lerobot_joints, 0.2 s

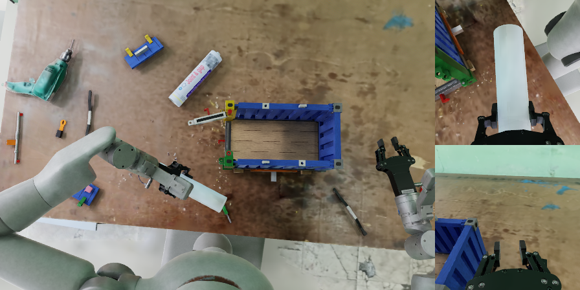R joints 103 115 -111 -121 79 10 11, 440 -386 258, 92 29 -27, 30 -95 -2, 29. L joints -110 72 115 -122 -45 17 -64, 256 129 167, -19 -57 -80, -95 32 0, 44. Camera 265 32 1150, 12 2 -99, 16 -99 0
{"right_j1.pos": 102.6, "right_j2.pos": 115.3, "right_j3.pos": -111.3, "right_j4.pos": -120.8, "right_j5.pos": 79.1, "right_j6.pos": 9.7, "right_j7.pos": 10.5, "right_grip.pos": 41, "left_j1.pos": -109.8, "left_j2.pos": 72.1, "left_j3.pos": 115.0, "left_j4.pos": -122.3, "left_j5.pos": -45.4, "left_j6.pos": 17.0, "left_j7.pos": -64.4, "left_grip.pos": 63}

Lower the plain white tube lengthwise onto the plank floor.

{"right_j1.pos": 102.6, "right_j2.pos": 115.3, "right_j3.pos": -111.3, "right_j4.pos": -120.8, "right_j5.pos": 79.1, "right_j6.pos": 9.7, "right_j7.pos": 10.5, "right_grip.pos": 42, "left_j1.pos": -112.1, "left_j2.pos": 65.5, "left_j3.pos": 110.9, "left_j4.pos": -118.3, "left_j5.pos": -53.3, "left_j6.pos": 20.5, "left_j7.pos": -65.3, "left_grip.pos": 0}
